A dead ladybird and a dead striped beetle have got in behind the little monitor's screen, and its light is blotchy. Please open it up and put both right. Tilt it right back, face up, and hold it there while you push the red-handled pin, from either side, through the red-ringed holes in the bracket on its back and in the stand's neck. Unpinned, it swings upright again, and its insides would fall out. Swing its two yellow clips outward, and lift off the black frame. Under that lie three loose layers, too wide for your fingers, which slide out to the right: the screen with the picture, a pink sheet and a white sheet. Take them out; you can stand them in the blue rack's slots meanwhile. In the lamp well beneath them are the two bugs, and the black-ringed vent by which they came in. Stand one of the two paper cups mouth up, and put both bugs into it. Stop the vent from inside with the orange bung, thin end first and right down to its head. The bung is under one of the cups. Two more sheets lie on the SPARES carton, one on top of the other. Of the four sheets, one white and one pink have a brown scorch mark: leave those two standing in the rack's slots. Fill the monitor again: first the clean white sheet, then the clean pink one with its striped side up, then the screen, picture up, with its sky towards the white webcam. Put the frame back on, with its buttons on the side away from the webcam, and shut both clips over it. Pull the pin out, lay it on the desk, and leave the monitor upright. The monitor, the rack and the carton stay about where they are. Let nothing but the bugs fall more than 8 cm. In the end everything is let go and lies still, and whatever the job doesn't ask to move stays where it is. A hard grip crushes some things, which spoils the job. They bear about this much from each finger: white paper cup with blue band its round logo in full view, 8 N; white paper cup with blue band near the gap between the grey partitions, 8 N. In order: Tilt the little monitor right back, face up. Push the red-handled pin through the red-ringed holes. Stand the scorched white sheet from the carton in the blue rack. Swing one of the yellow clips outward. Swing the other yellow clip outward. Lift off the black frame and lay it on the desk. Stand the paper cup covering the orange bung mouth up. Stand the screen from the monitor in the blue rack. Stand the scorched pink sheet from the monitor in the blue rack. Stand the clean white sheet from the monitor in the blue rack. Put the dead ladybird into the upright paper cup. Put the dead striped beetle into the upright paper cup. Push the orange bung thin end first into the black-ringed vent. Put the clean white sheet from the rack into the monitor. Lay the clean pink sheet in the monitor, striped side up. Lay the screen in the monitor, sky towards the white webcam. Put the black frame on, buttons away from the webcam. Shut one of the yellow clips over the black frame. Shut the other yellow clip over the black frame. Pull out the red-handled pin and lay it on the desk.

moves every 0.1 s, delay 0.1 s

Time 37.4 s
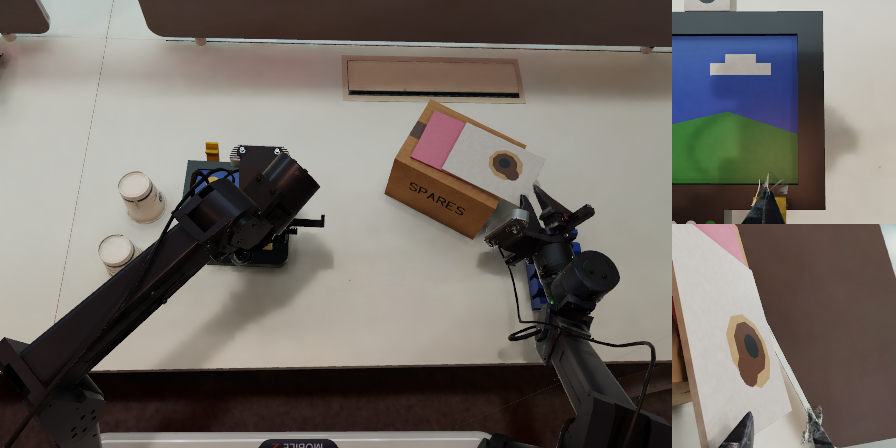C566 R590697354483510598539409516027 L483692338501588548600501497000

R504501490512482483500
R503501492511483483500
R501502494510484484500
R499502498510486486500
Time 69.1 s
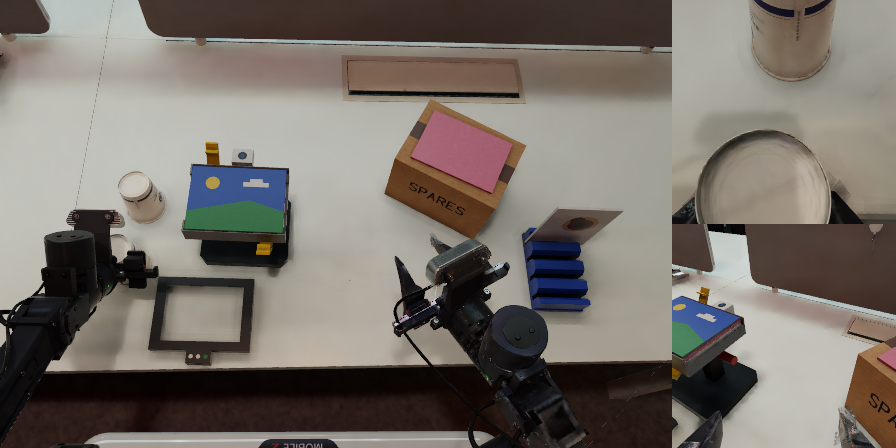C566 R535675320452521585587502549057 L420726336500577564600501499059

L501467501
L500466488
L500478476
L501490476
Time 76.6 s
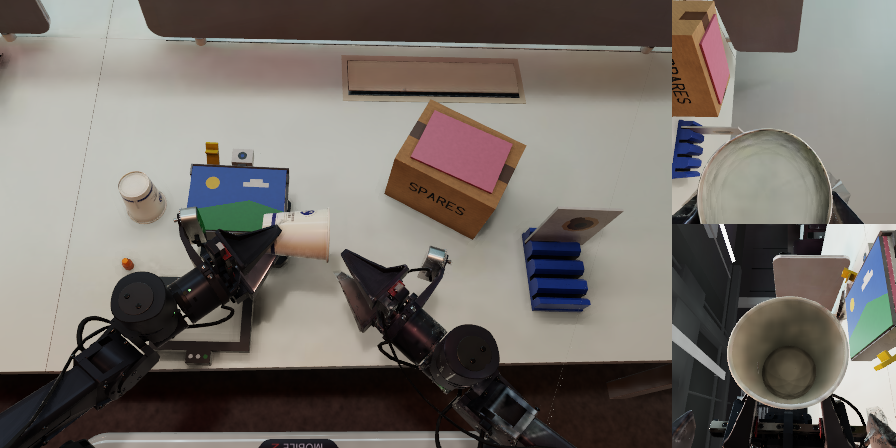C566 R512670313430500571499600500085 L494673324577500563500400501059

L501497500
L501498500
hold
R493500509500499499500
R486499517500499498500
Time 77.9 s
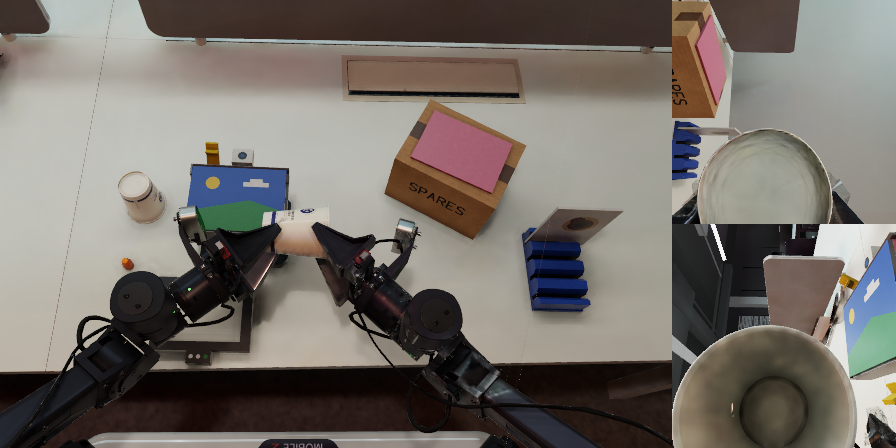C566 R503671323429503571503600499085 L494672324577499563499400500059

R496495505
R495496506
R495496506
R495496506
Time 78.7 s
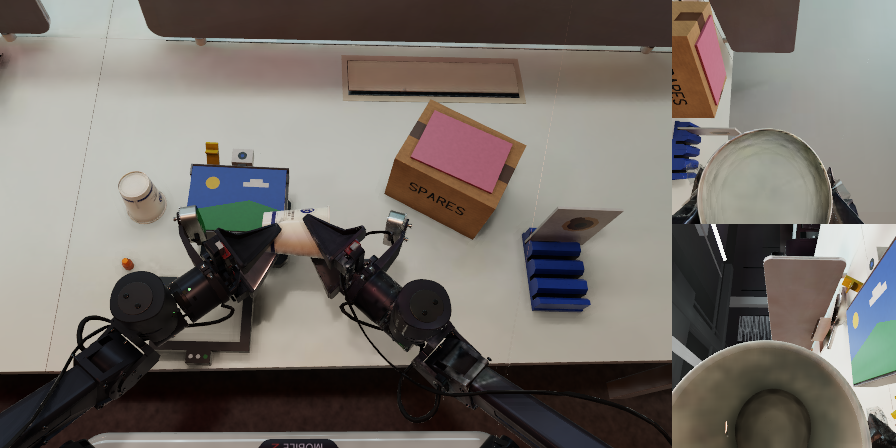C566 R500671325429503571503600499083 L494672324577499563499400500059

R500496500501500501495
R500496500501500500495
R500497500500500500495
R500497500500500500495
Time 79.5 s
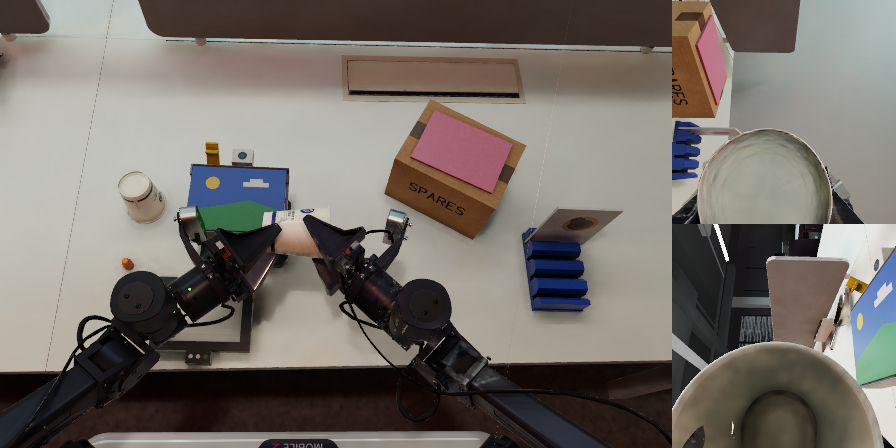C566 R500670325430502571502600500071 L494672324577500563499400500059

R500499500500500500495
R500500500500499500495
R500500500500499500495
R499499499500499500508
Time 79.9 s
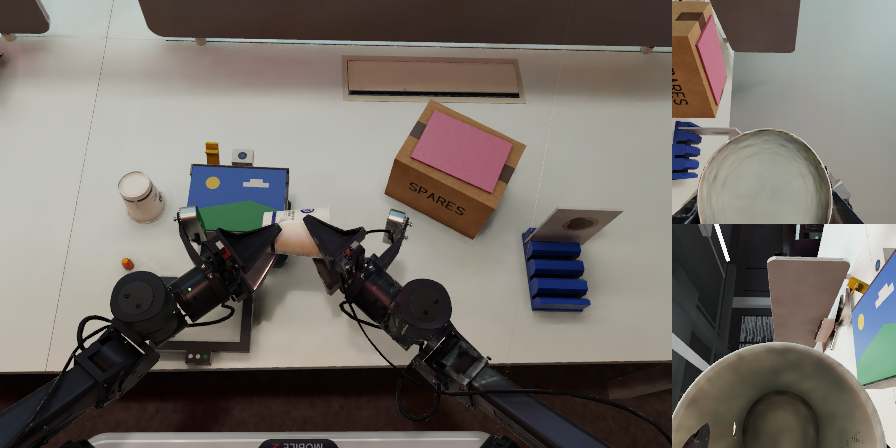C566 R500670326430501571502600500069 L494672324577500563499400500059

hold
hold
hold
hold
L499500500500500500529
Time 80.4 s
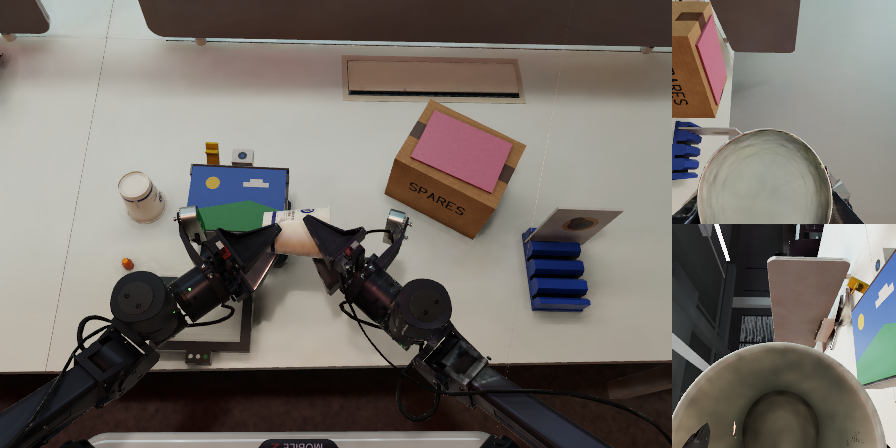C566 R500670326430501571502600500069 L494672324577500563499400500059

L500500499500500500529
L500501499500500500517
hold
L500502500
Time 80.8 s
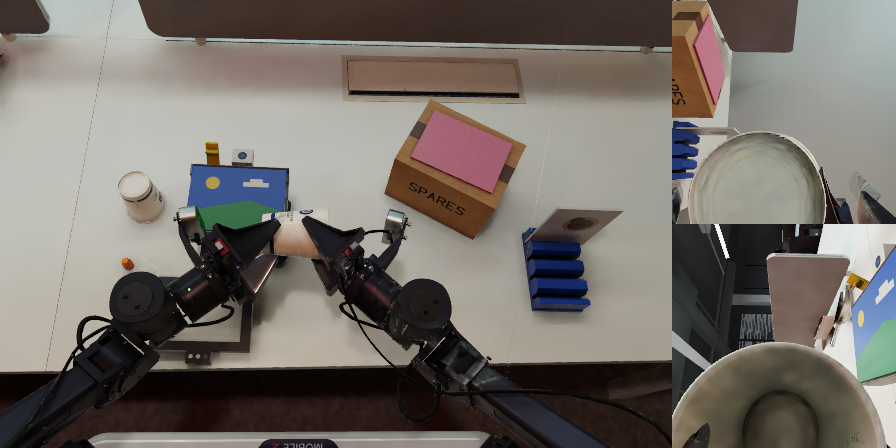C566 R500670325429502570502600500069 L494671324577499563499400499087

L500503500
L500503500
L500503500
L500503500
L500503500
L500503500
L488503491
L476503482
L472503479
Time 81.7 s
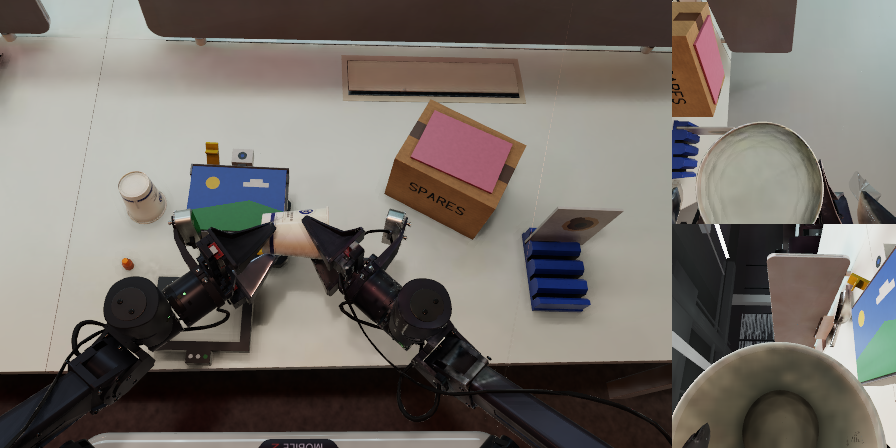C566 R500670325429502570502600500069 L489671321577498564498400498087

L475506484498501504500
L477510488498502507500
R498506495502498494500 L482513499498502514495
R497511490504496489500 L486516508497503520495
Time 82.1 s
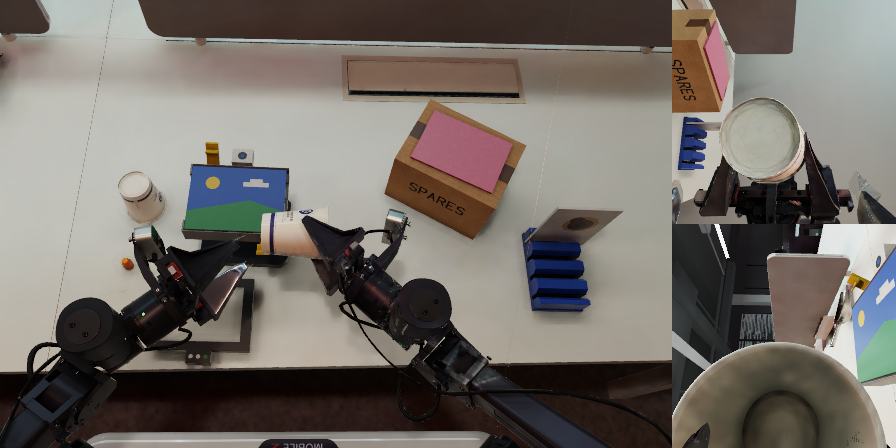C566 R500670325429502570504600500069 L480671317577503564505400499086

R495514487506494486500 L488515513497503522495
R494517486506493485500 L490515512498504522495
R495517488505494486500 L490516512498504522495
R496515490504495488500 L489515512498503521495
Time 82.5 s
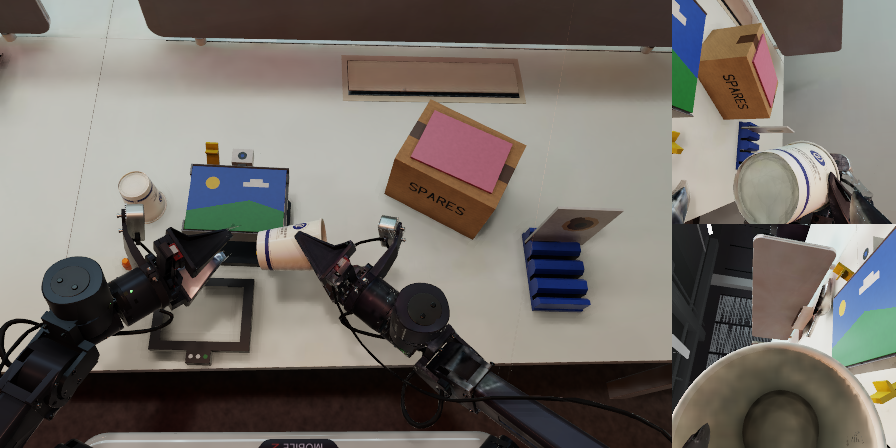C566 R498674321425508566518598508069 L475674322575523562527404502079

R497514491504495489500 L488514512498503521495
R497515491504495488500 L488513512498503521495
R496516492505495487500 L488514512498503521495
R496517493505494487500 L487514513498503521495
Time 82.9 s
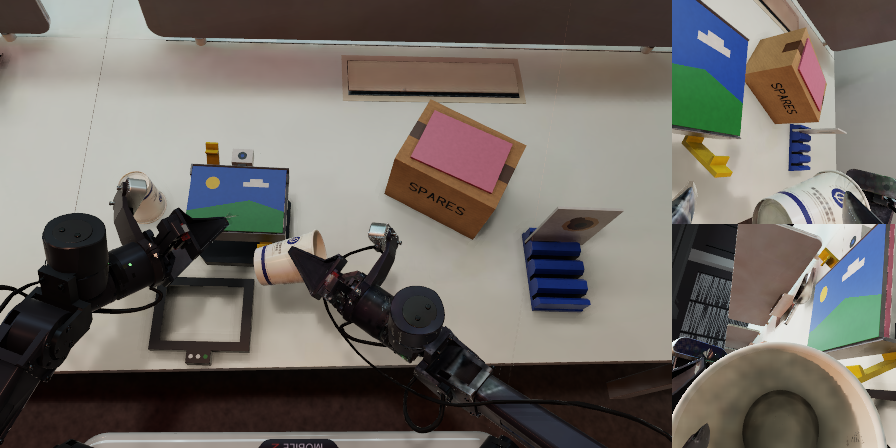C566 R497678318424516562532593516069 L470677328568545558553415503071

R496518493506493486500 L486514513498503521495
R496519493506493485500 L485514513498503521495
R496521494506493483500 L485514512498502521495
R496521495506492483500 L485513512498502521495
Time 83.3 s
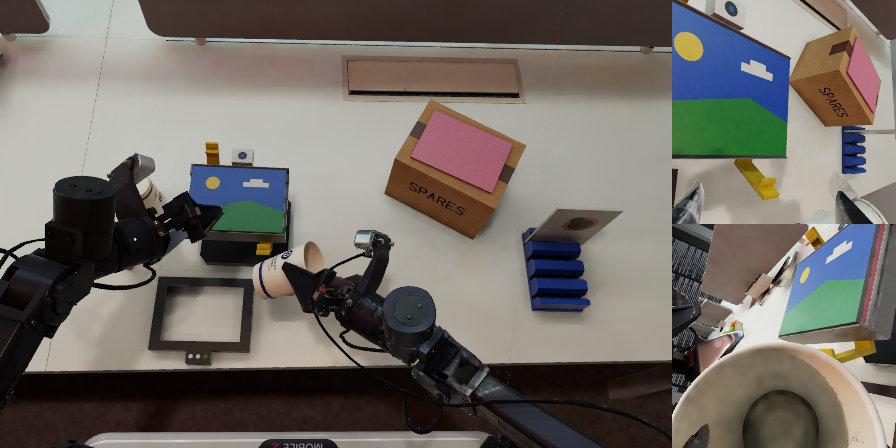C566 R496684316423524559545586524069 L466680333558559556570429502065

R496521495507492482500 L485512512498502521495
R496522495508492481500 L485512512498503521495
R497523495508491481500 L485513512498503522495
R498523497508492480500 L485513512498502522495
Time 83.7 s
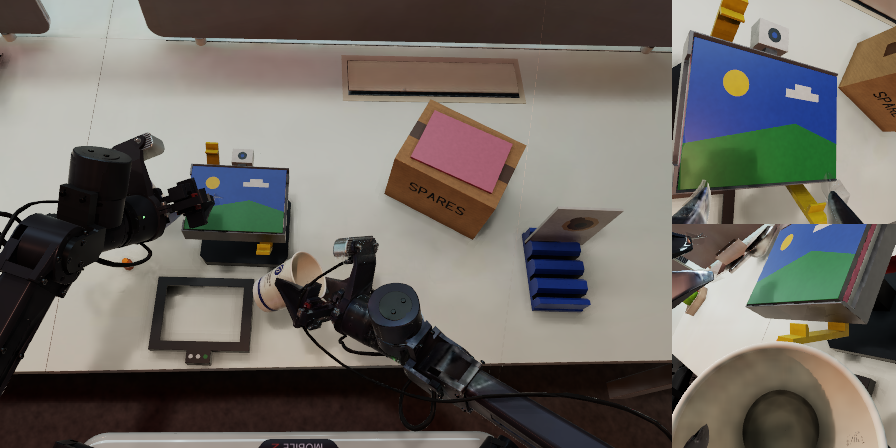C566 R494692314424537553561569539069 L460683340540574553588452501057

R498521497507492482500 L485512511497502521495
R498520498507493483500 L484511511497502521495
R498519498507494484500 L483511511497502521495
R498518498506494485500 L483511511497502521495
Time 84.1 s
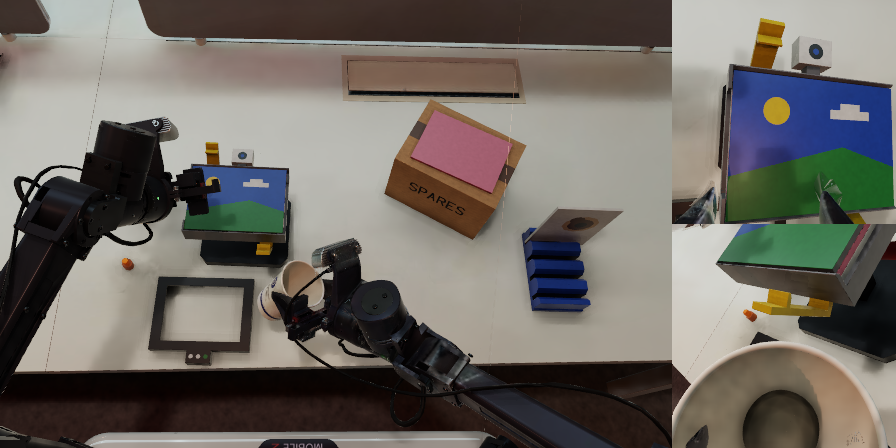C566 R493699313429548551570551550069 L456686346522583551597475500050

R499518498506494485500 L483511511497502522495
R499518498506494485500 L483511511497502522495
R499519498506494484500 L488508505498502514495
R499518498506494484500 L492504499498501507495
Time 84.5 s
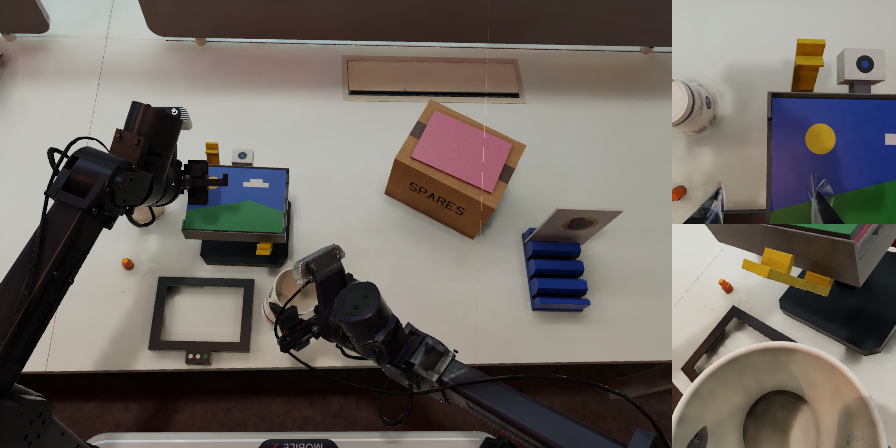C566 R492705312433556550573536558069 L452689351505587549600496498043

R500518498506494484500 L495501497499500503495
R500518499506494485500 L496501497499500502495
R500520499506493485500 L496502497499500502495
R499520498506493484500 L496502497498500502495
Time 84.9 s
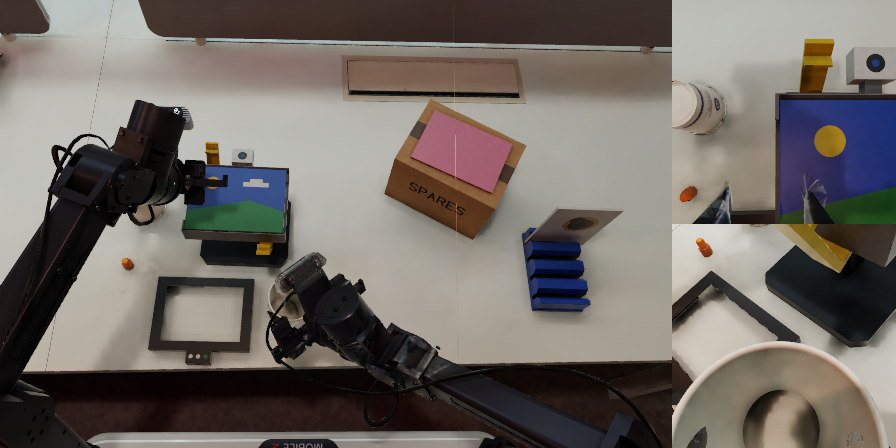C566 R491712311442564549573514567069 L451689351503587549600498497035

R499521498505495486500 L497502498499500502495
R500520499504496490500 L497502497499500502495
R501514500503498494500 L497502498499499502495
R501512500502499497500 L497502498499499502495
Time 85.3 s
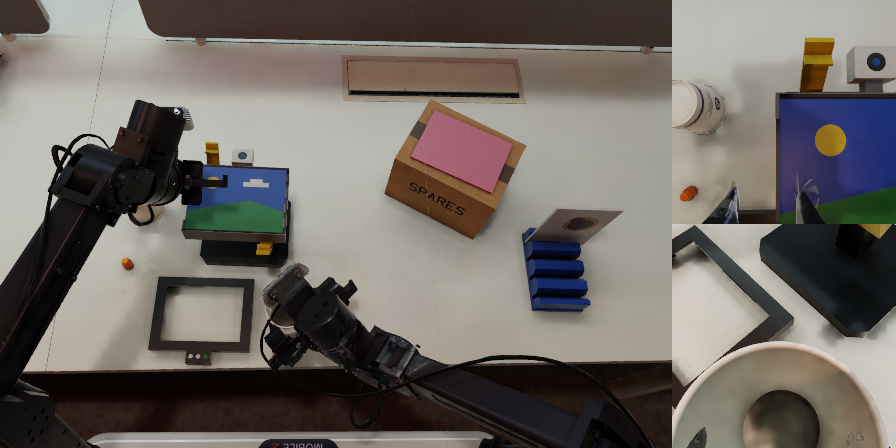C566 R491718311448569550570501572069 L451689351503587549600499497028

R501512500 L497502498499500502495
R501513500 L496502498499500501495
R501512500 L496502498499499501495
R501509500 L497502498499500501495
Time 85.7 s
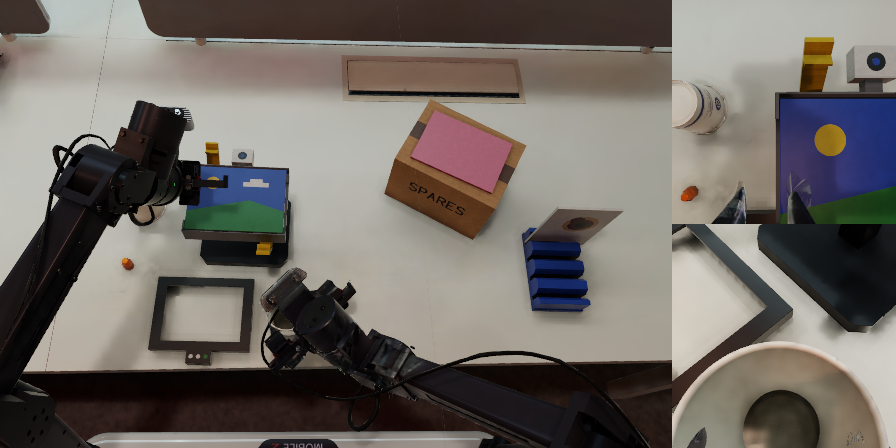C566 R491721311448569550569500572069 L451689351503587549600499497022

R501509500 L497501498499500501495
R501509500 L497501498499500501495
R501511499 L498501497499500501495
R501508499 L497501497499500501495
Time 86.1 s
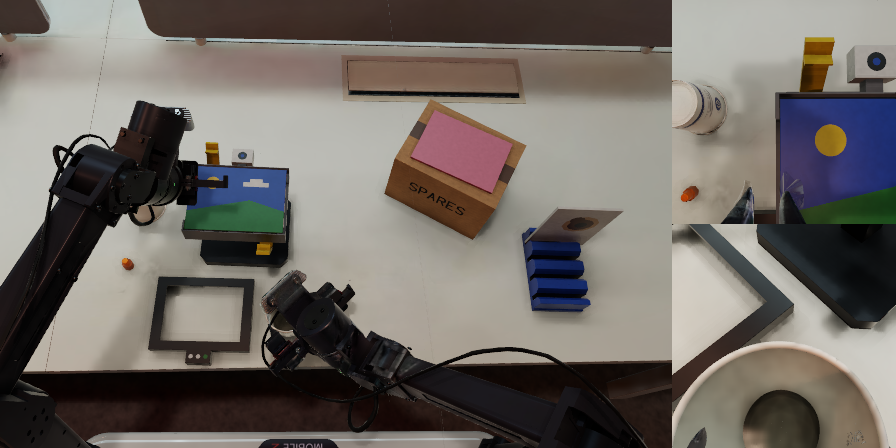C566 R491724311448569550569499572069 L451689351503587549600499496014

R501505500 L497502498499500501495
R501503500 L498502497499500501495
R501503500 L498501498499499501495
R501503500 L497501498499499501495
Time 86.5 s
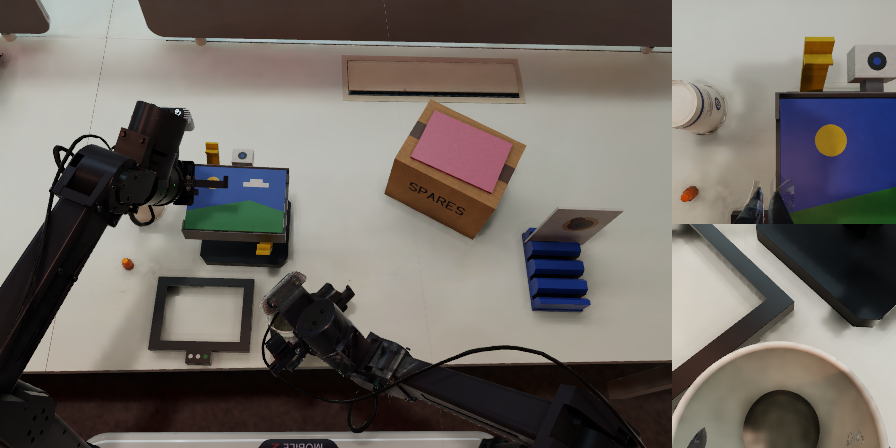C566 R491725311448569550569500572069 L451689351503587549600499496004

R502504500499500499519 L497501498
R501503500499500500519 L497501497
R501503499499500500511 L497501497
R501503498 L497501498
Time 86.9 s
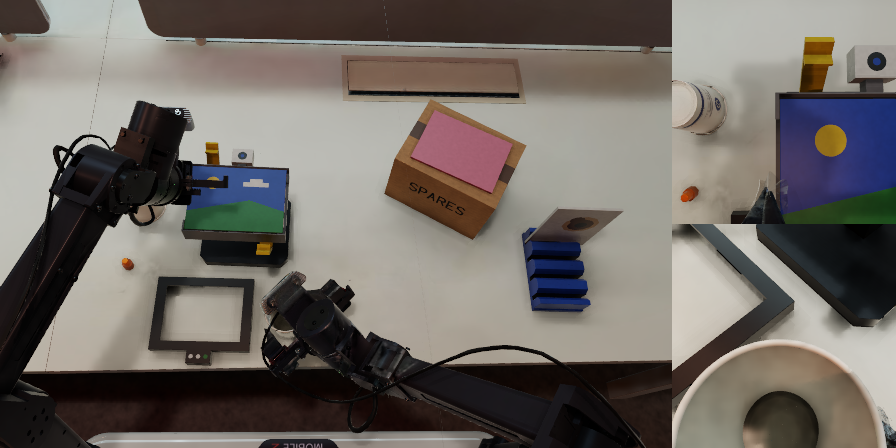C566 R491725311448569550569499572086 L451689351503587549600499496000

R501503499 L497501497
R501503499 L497501497
R501503499 L497501498
R501503498 L497501498
R501503499 L497501497
R500503499 L497501497
R500503499 L497501498
R500503499 L496501498
R500502499 L496501498
R500502499 L497501497
R501502499 L497501497
R501502499 L497501497
R501502499 L497501497
L497501497
L497501498
L498501499
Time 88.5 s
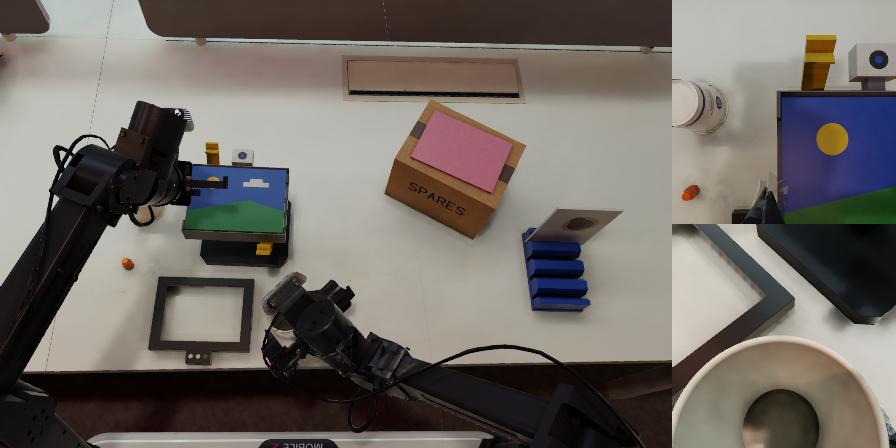C566 R491725310448569550569500572087 L451689350502588548600500497000

hold
hold
R505487494 L501511500
R511474488 L502521500
R509480491 L502516502
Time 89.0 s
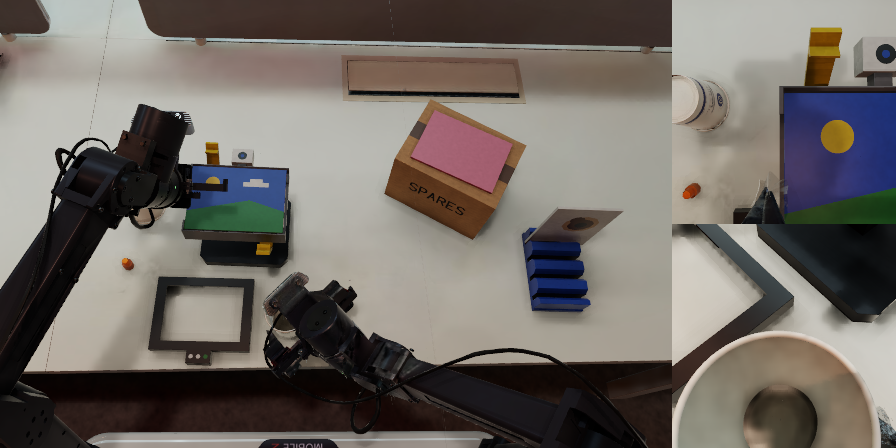C566 R493721309447569550569500573087 L451694350501588547600501497000

R509483492 L502508503
R512481490 L501508503
R510478494504499498500 L500507501
R508483499506498497500 L501501502
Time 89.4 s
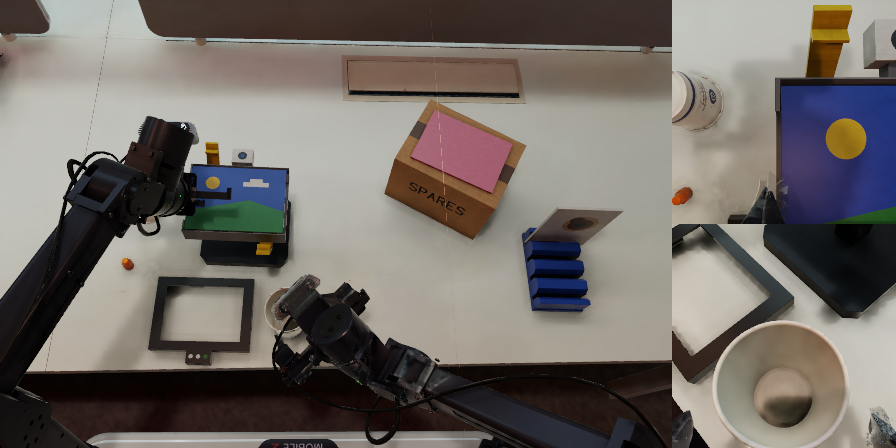C566 R496714306447569550569500573087 L451698350501588547600500497000

R507489505511495495494 L501498502
R506489509515493494494 L500498501
R504490513518492494492 L500498501
R504491515519491494495 L500498501
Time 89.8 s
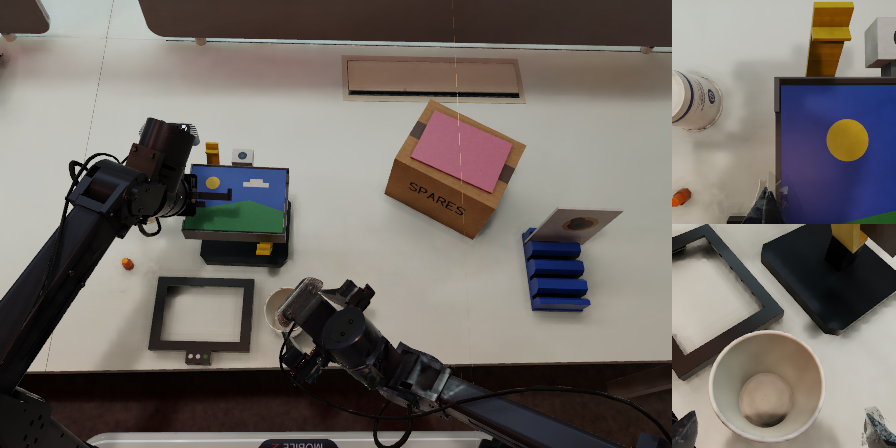C566 R498710307446564555563487577081 L451698350501588547600500497000

R503492515519491494493 L500498501
R501492515518492494495
R501491514518492495493
R501492514518492495495
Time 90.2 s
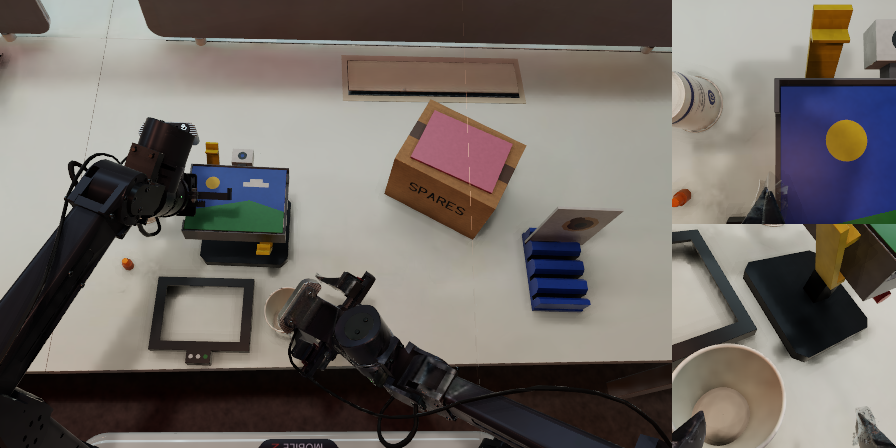C566 R499708313443553563552463577072 L451698350501588548600500497000

R501492513518491495494
R500491513518491495495
R500492513517491495493
R499493513517491495495
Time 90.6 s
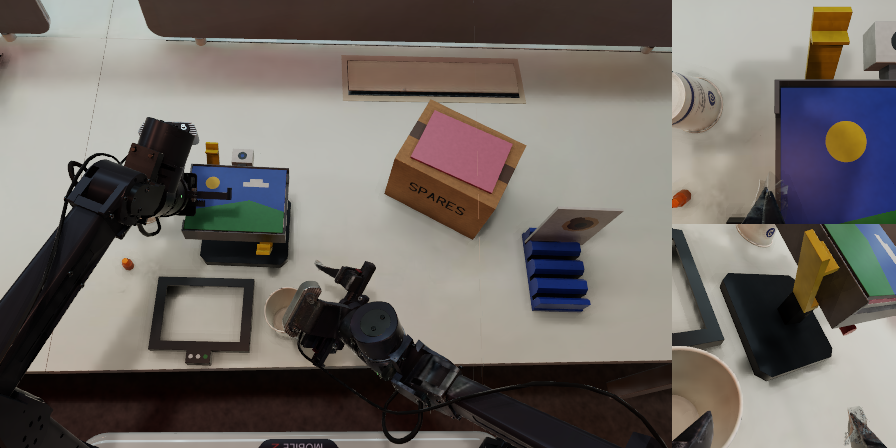C566 R500707317440544567542446573065 L451697350501588548600500497000

R499492512517491495493
R499492512517491495495
R500492512518491495493
R500492512518491495495
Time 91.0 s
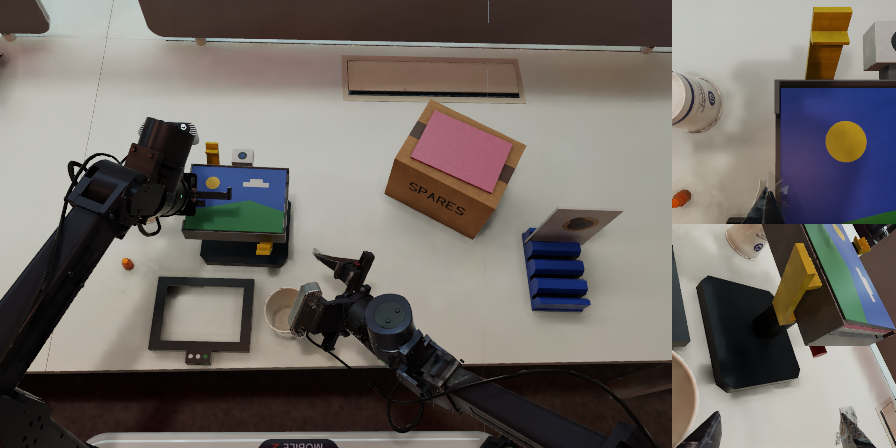C566 R501705322435534568531430564057 L451697350501588548600500497000

R500492512518491495493
R499491511517491496495
R499492511517491495494
R499492511518491495495
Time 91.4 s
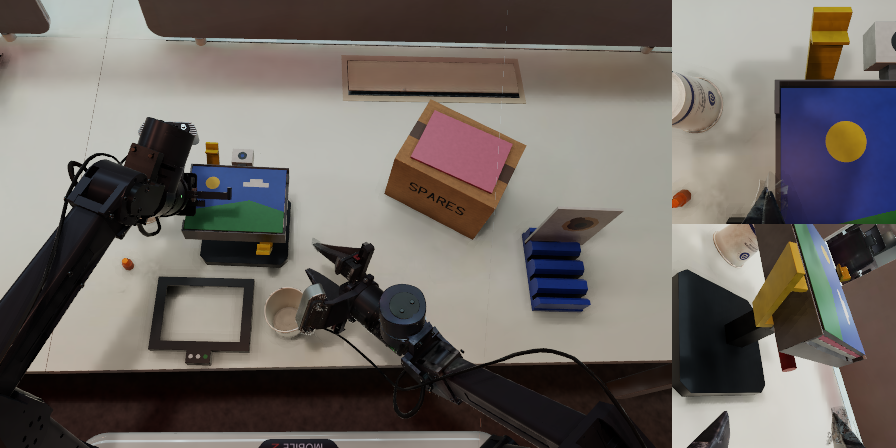C566 R501703327429522567520415549049 L451697350501588548600500497000

R500492511518491495493
R500492510517491495495
R500492510517491495493
R499491511518491496495
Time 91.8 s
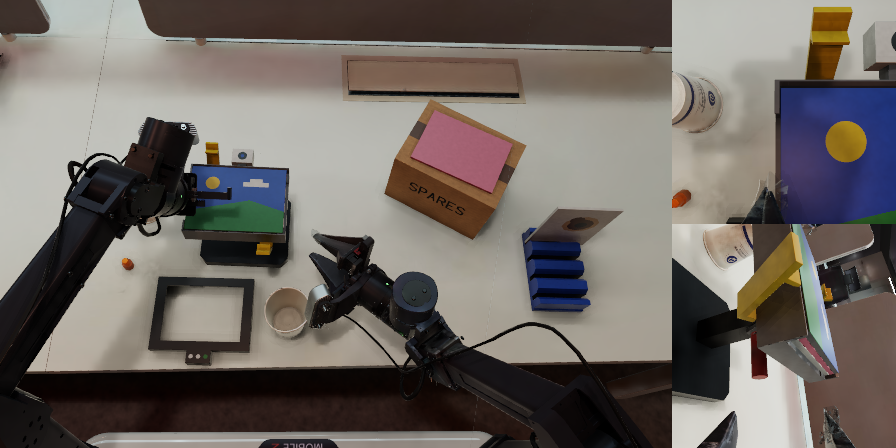C566 R502702331424514563511407534042 L451697350501588548600500497000

R499492507512494498500
R499492506511494498495
R499493507511494497495
R500495507511495497500
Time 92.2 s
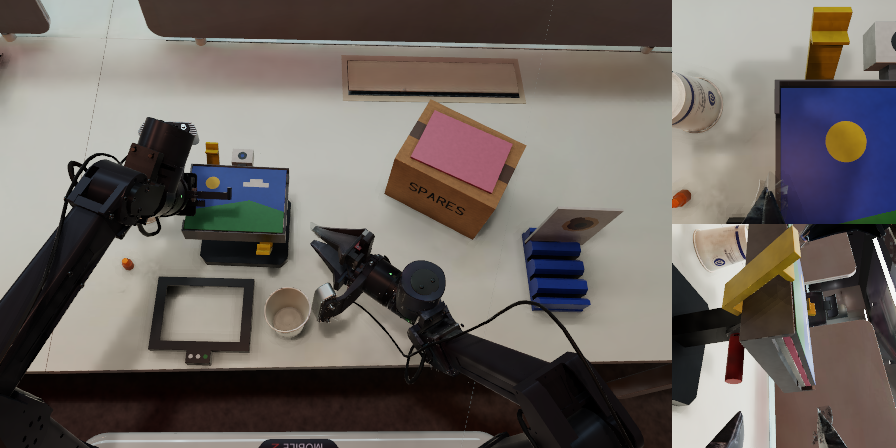C566 R502701335418507557504402519035 L451697350501588548600500497000

R500495506511495497495
R499495506511495497495
R500495507511495497500
R500495505508496498500
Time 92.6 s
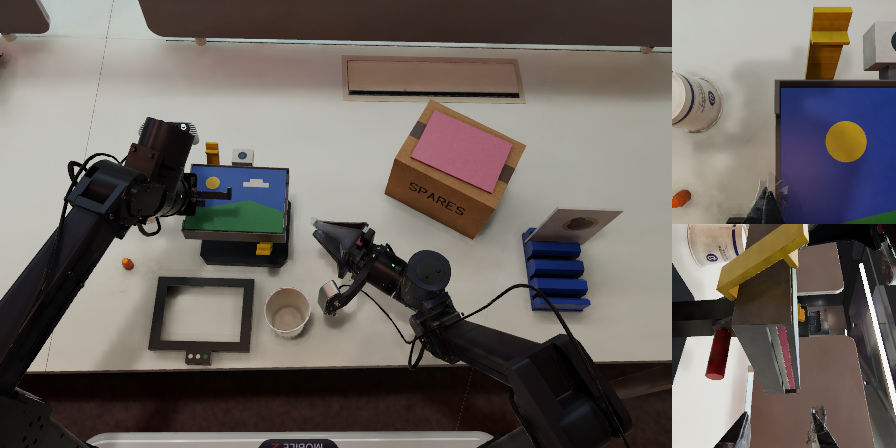C566 R502700338415503553500400506030 L451697350501588548600500497000

R499497502505497499500
R498498500
hold
hold
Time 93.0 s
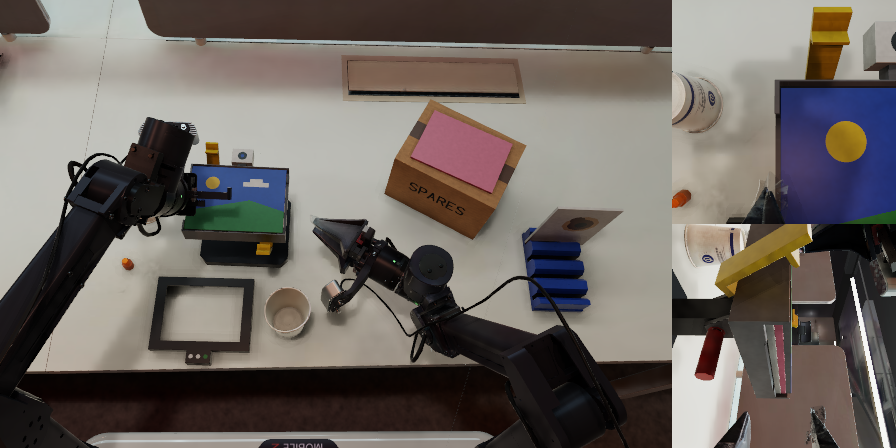C566 R502699338414502551499400502030 L451697350501588548600500497000

hold
hold
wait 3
L507500498500502500500
L513500496500504500500
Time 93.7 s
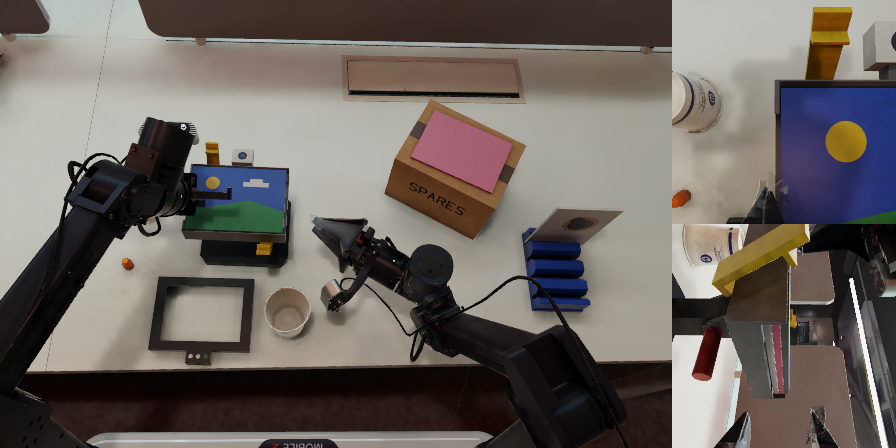C566 R502699338414501551499400502030 L451697350502588548600500497000

L511500496500503500500
L511500496499503499500
L511501496499503499500
L513501495499504499500
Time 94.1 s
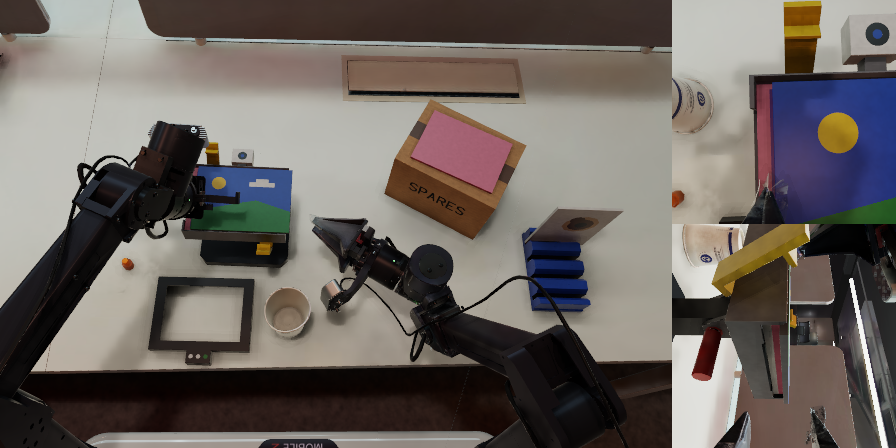C566 R502699338414501551499400502030 L455697349503587549600501493000

L509502496499503499500
L508502496
L509502496499503499500
L510502495499503499500
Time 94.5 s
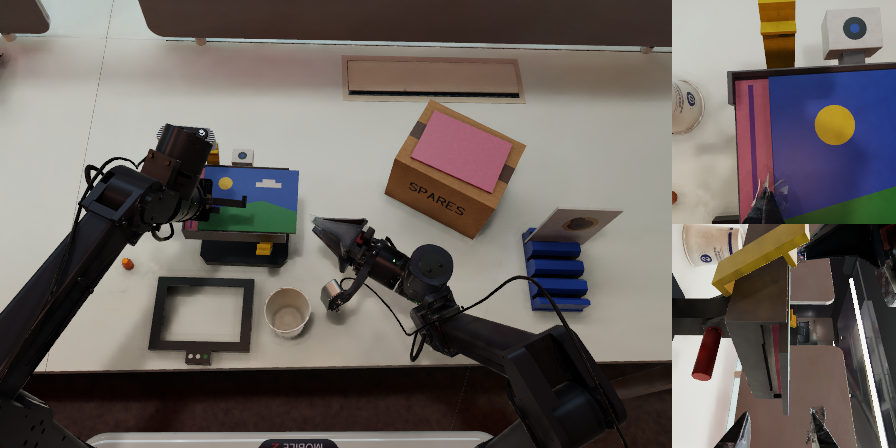C566 R502699338414501551499400502030 L458697348504587549600501490000

L510502495499503499500
L509501496499503499500
L506501497
L504502498
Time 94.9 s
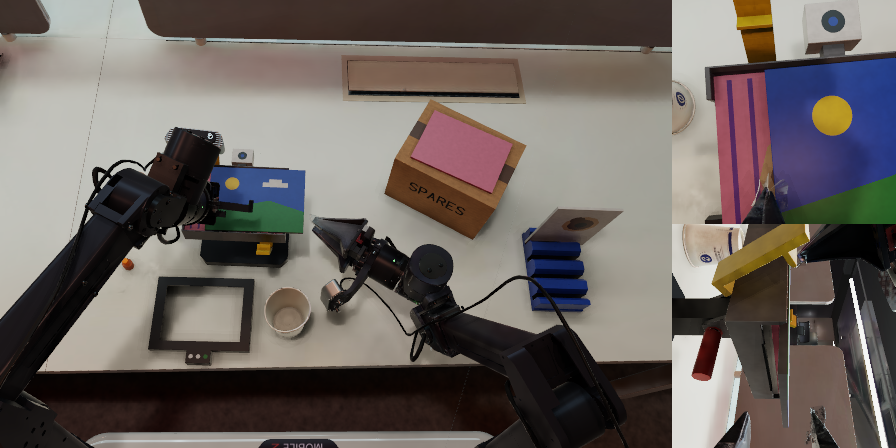C566 R502699338414501551499400502030 L460697347505587549599501489000

L504501498
L504502498
L503502498
L503501498
L503501498
L503502498
L503502498
L503501498
L503501498
L503501498
L503501498
R493499505 L503501498
R488499509 L503501498
R487500509 L502501499
R491502507498502500500
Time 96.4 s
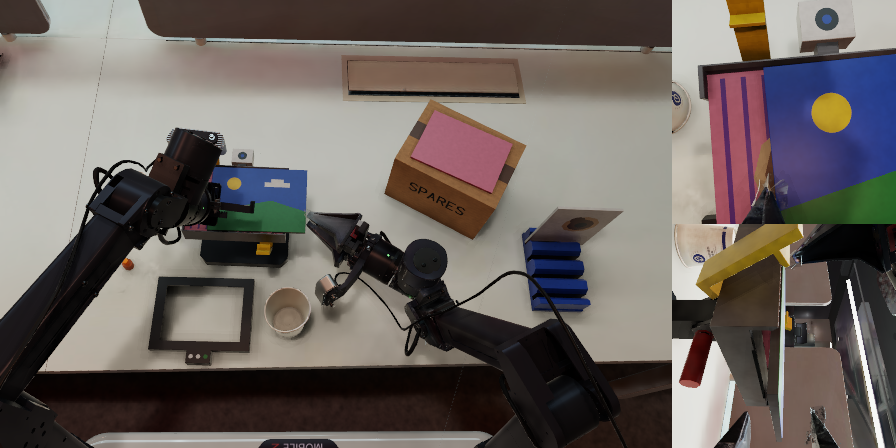C566 R499698340414500550500400501030 L461697347506587548599500488000

R493503506
R494503506
R494502505
R494502505
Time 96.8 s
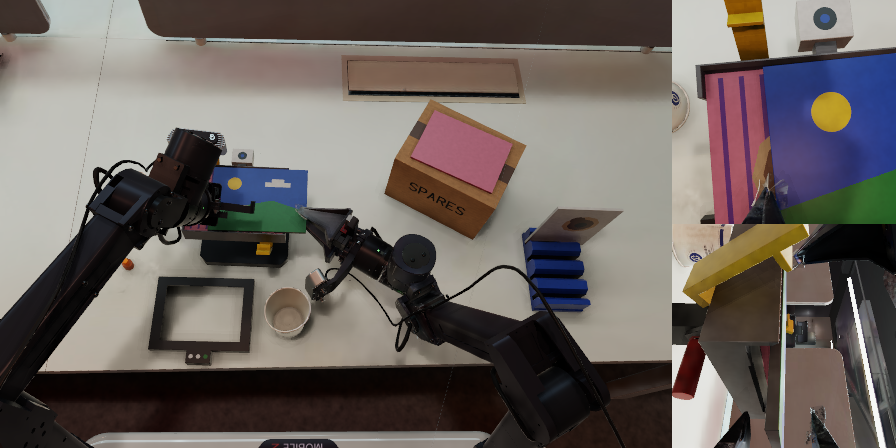C566 R496698342414500551500400501030 L461697347506588548599500488000

R494502505
R494503505
R497502503
R499502501
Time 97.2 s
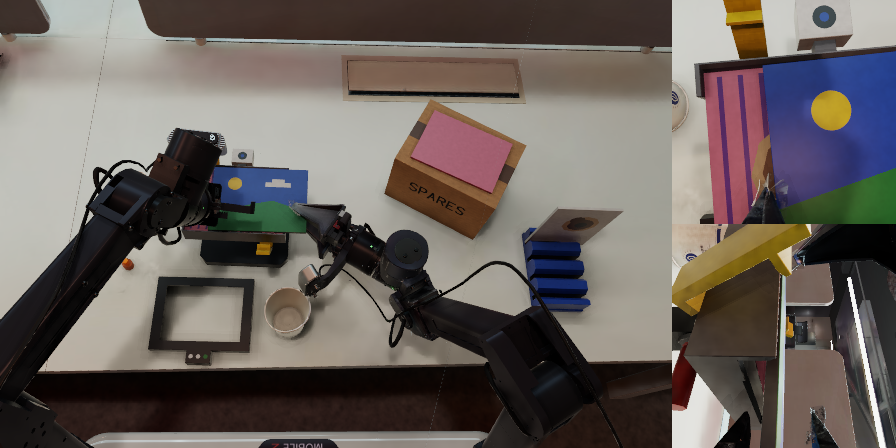C566 R494698344414501551500400501030 L461697347507588548599499487000

R500502501499501500470
R500502501499500500470
R500501501499500500484
hold
